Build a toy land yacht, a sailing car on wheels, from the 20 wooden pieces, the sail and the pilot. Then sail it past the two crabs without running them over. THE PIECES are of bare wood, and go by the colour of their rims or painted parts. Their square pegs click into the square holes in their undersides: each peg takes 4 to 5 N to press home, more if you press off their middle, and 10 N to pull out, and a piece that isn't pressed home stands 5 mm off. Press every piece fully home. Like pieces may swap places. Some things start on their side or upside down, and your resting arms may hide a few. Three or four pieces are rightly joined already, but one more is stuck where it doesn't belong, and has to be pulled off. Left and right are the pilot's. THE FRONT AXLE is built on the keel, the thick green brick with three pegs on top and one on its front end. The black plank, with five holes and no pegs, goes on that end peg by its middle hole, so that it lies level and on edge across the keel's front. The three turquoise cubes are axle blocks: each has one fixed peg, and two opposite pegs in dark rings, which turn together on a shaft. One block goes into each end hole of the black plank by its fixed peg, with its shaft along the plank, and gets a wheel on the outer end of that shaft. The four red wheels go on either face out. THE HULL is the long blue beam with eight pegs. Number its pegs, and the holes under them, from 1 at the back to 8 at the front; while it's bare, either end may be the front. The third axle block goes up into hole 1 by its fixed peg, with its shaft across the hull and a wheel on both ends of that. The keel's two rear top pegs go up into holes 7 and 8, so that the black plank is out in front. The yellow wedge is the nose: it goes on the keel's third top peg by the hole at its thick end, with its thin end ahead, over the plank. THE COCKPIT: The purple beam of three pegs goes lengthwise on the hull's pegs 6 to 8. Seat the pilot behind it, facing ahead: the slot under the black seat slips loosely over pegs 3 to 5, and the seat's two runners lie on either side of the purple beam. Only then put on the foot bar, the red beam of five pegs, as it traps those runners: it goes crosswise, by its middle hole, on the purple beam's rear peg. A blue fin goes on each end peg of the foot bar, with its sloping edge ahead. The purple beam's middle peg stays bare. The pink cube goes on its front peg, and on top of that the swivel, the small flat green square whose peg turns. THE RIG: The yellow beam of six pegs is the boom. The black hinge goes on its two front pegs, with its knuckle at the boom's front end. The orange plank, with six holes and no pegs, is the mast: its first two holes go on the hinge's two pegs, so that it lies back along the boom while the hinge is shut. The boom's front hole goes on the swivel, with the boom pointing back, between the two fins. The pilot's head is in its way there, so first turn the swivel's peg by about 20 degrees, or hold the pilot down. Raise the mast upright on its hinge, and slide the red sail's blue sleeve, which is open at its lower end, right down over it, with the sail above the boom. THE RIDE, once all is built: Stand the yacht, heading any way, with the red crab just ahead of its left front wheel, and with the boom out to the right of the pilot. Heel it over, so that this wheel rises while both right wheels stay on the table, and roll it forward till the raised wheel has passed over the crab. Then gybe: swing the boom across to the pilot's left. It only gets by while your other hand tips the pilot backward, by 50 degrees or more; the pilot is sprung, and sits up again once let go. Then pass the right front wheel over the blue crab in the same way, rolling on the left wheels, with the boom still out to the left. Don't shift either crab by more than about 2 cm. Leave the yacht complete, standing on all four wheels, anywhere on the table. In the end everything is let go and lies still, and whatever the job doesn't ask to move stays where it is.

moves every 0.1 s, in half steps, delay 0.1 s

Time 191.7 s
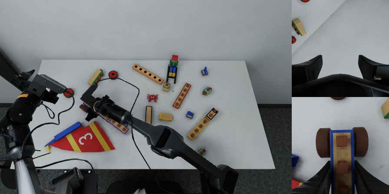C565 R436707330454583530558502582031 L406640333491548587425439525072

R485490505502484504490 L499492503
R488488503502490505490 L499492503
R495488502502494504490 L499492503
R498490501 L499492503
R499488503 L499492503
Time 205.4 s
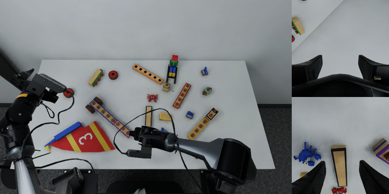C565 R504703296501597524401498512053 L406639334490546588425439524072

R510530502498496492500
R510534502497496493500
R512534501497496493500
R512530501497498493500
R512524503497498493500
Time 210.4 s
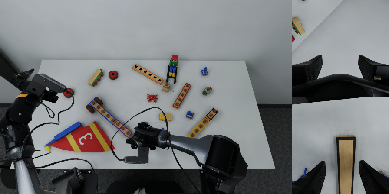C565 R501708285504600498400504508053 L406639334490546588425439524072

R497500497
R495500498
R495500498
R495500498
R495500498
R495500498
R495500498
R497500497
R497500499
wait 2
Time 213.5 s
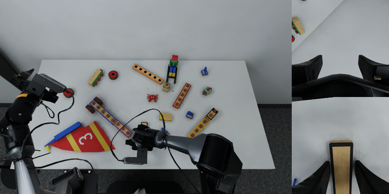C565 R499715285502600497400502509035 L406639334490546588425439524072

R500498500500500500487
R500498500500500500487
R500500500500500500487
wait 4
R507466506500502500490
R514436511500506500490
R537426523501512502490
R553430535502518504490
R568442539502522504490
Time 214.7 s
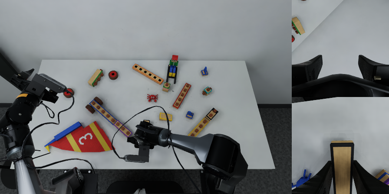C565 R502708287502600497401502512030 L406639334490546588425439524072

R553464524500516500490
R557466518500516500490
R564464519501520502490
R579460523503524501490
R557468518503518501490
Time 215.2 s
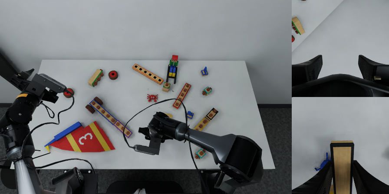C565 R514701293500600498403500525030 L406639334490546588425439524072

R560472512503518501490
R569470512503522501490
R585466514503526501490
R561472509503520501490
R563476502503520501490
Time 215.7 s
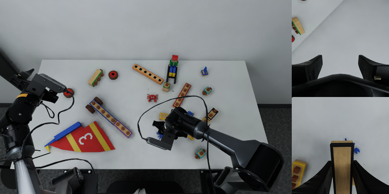C565 R527696296498600499408499539030 L406639334490546588425439524072

R572476498503524501490
R589474497503528501490
R565478497503520501490
R563484489502522499490
R570486481500524500490
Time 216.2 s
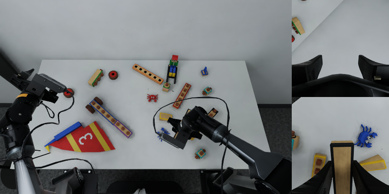C565 R540692296497600501415497552030 L406639334490546588425439524072

R586488476500530500490
R562490483500522500490
R558496473499522498490
R564500466499524498490
R577502456499530498490
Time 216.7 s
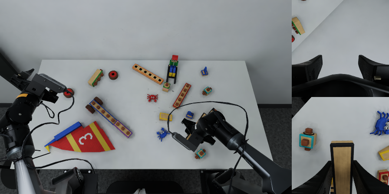C565 R553692292497600502424497565030 L406639334490546588425439524072

R556500468499522498490
R546508466497520499490
R541512466497520497490
R542516463497520497490
R537514466497518497490
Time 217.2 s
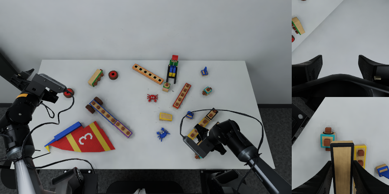C565 R563694285499600501435499576030 L406639334490546588425439524072

R525506478497514499490
R516510486499510498490
R511514491500506500490
R507516492
R507514497
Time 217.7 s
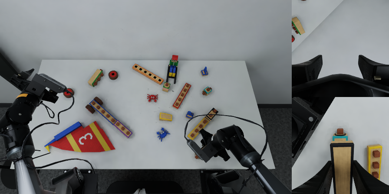C565 R567697280500600497440502580030 L406639334490546588425439524072

R504514500503504501490
R503514501
R503514501
R503510501
R503506501
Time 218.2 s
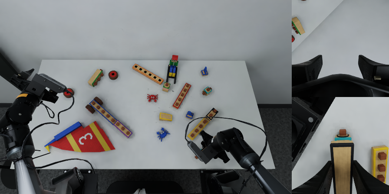C565 R568700279499600498442502581030 L406639334490546588425439524072

R502502504
hold
hold
hold
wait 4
R501504502503502501490
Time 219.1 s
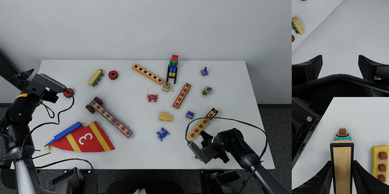C565 R568701279499600498442501582030 L406639334490546588425439524072

R502510504504504505490
R501510502504504505490
R500510500
R498510501
R500508500
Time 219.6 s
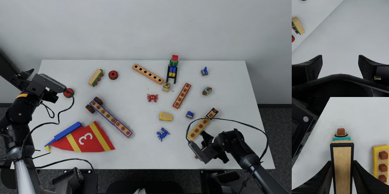C565 R569703280497600500444498583031 L406639334490546588425439524072

R500504500
hold
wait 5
R501502497
R501504497497498499490
hold
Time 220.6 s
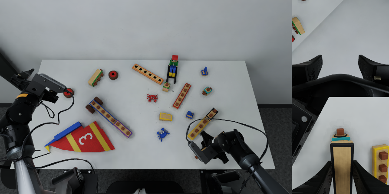C565 R569703280497600501444498583031 L406639334490546588425439524072

hold
hold
hold
hold
hold
hold
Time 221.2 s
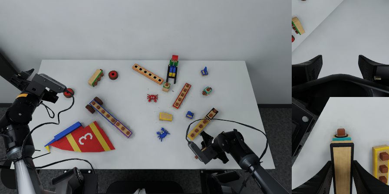C565 R569703280497600500443498582031 L406639334490546588425439524072

hold
R501500502
R499500503
R499500503
R501498502
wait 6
R499498503503502501490
R500500504
R499502503
R499504503
R498504501
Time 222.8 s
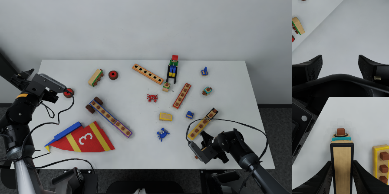C565 R569704280497600500444498583031 L406639334490546588425439524072

R498506501
R499506498
R500508496
R499508494
R499508494
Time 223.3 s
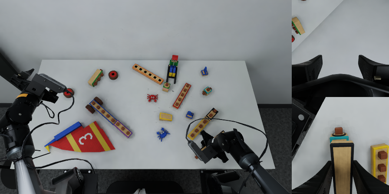C565 R569704281497600502444497583031 L406639334490546588425439524072

R499506494
R499506494
R499506494
R500506496
R499506494
R500506496
R500506496
R500506496
R500506496
R500506496
R500506496
R499496498
R499488498
R500492496498498501490
R499498494497496499490
R499498494
R499498494
R500498496
R500498496
R500498496
R500496496
R500496496
R500498496
R500498496
R500498496
R500498496
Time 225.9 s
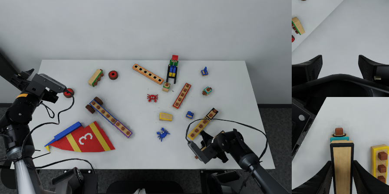C565 R568704281497600502443497582031 L406639334490546588425439524072

R500498496
R503498497
hold
hold
R502498499498500501490
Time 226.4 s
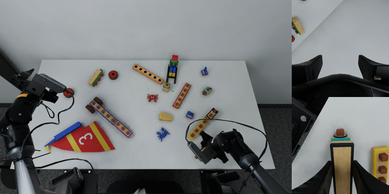C565 R568704280497600501442498582031 L406639334490546588425439524072

hold
hold
hold
hold
hold
hold
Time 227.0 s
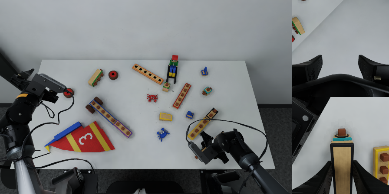C565 R569704280497600500442498582031 L406639334490546588425439524072

hold
hold
hold
hold
R499500503
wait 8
R500504500
R500504500
R500506500
R499506498
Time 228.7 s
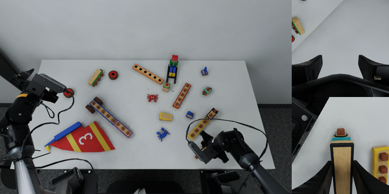C565 R569704280497600500442498582031 L406639334490546588425439524072

R499508498
R499508498
R501510497
R500510496
R500510496
R500508496
R502508495
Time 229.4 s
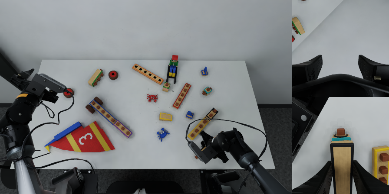C565 R569704280497600500442498582031 L406639334490546588425439524072

R500508496
R500506496
R500506496
R500506496
R500506496
R500506496
R500506496
R501506497
R501504497
hold
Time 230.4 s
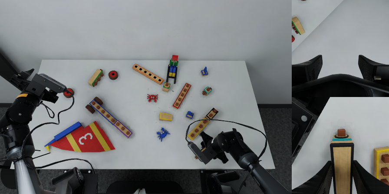C565 R569705280497600500442498582031 L406639334490546588425439524072

hold
R501508493497502499490
R503514488
R503518483495502498490
R506522480492502497490
R508522474493502494490
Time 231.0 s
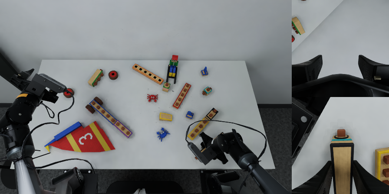C565 R569706279497600500443498582031 L406639334490546588425439524072

R509522467492500493490
R508520470492500497490
R508518474493500503490
R508518474488502503490
R507518477486504502490
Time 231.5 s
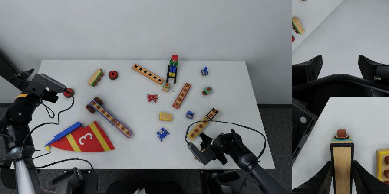C565 R569707279497600500443498582031 L406639334490546588425439524072

R505516478487502495490
R505516478487498491490
R507516477490498492490
R508516474494498496490
R504510485497500499490
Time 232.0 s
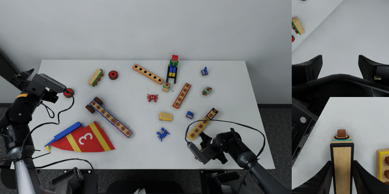C565 R569707279498600498444500583031 L406639334490546588425439524072

R501502497501500502490
R499498503503500501490
R498498505503500501490
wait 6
R499474507504504500490
R501448511505508502490
R506448517505524502490
R514460516504536500490
R518474516504548500490
R521480517504550498490
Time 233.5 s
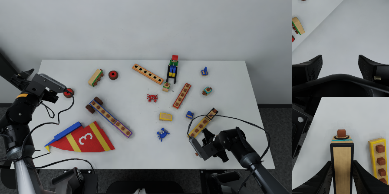C565 R569701282496600501454497589031 L406639334490546588425439524072

R522484519504550498490
R524486520505550498490
R528488518504550498490
R528488518504552498490
R528488518505552498490
